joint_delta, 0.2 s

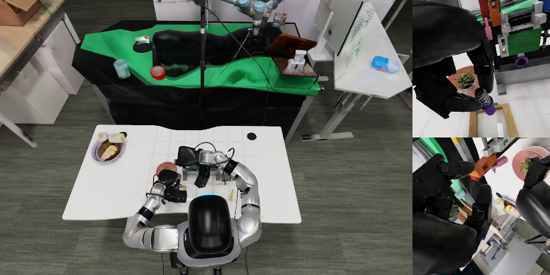R joints -76 -25 54 23 -46 -31 9, 347 76 247, 46 7 -88, -11 99 2, 25, tips -8 71 127, 0 105 125, -44 50 62. L joints -13 49 -30 -12 38 10 -13, 287 139 107, -2 -13 -99, -78 62 -7, 16, tips -14 -76 124, -13 -102 124, -52 -47 58. Camera -146 11 1138, 57 -3 -82, -7 -100 -1

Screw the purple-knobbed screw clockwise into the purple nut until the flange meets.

R562443453447581482489510t500499500i500500500 L533519573480375447503484
